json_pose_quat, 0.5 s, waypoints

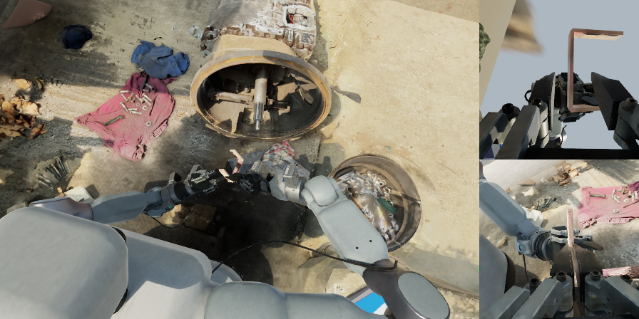R 312 -103 374, 0 91 -42, 94 -14 -31, 4. L 330 -86 317, 48 -76 44, 28 61 74, 33. Camera 138 -189 1389, 23 6 -97, 27 -96 0
{"right": {"position": [0.312, -0.103, 0.374], "rotation": [0.439, -0.690, -0.487, -0.308], "gripper": 0.004}, "left": {"position": [0.330, -0.086, 0.317], "rotation": [0.849, 0.442, 0.288, -0.014], "gripper": 0.033}}

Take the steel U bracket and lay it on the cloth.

{"right": {"position": [0.307, -0.090, 0.366], "rotation": [0.440, -0.689, -0.486, -0.309], "gripper": 0.000}, "left": {"position": [0.330, -0.086, 0.318], "rotation": [0.849, 0.441, 0.289, -0.014], "gripper": 0.032}}
